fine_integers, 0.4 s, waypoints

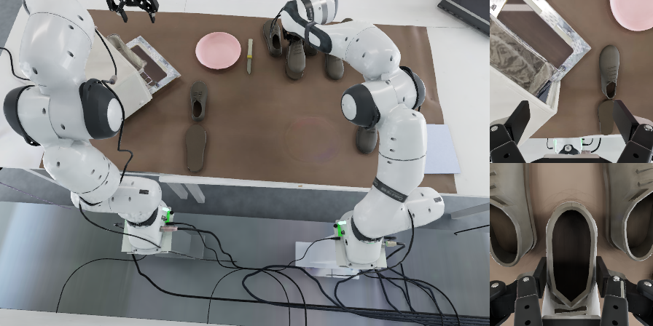R 725 -140 83, 6 0 -100, 6 -100 1, 51. L 555 409 332, -8 -3 -100, 0 -100 3, 88. Camera -180 20 1085, 33 2 -94, 6 -100 0
72468,-14022,8250,31334,874,1003,5097,55527,40942,33173,31060,-83,-1165,8835

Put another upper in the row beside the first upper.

68720,-9796,8955,30638,7667,973,1107,55525,40938,33175,31060,-83,-1166,8840
